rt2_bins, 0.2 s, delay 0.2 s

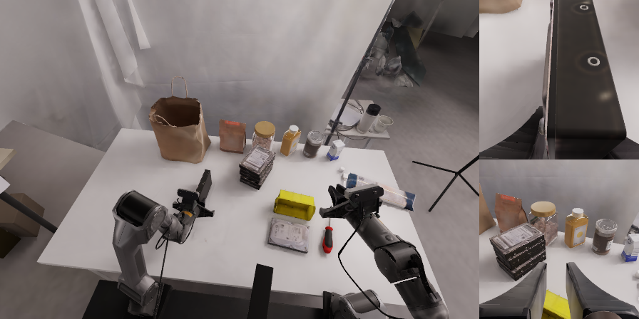R 250 -230 325, 91 27 -31, 29 -96 0, 16. L 344 208 35, 84 -14 -53, -16 -99 0, 25. Camera -117 25 871, 64 3 -77, 8 -100 2

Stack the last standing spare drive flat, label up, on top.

0 128 128 128 128 128 128 215 126 128 133 128 129 128 255
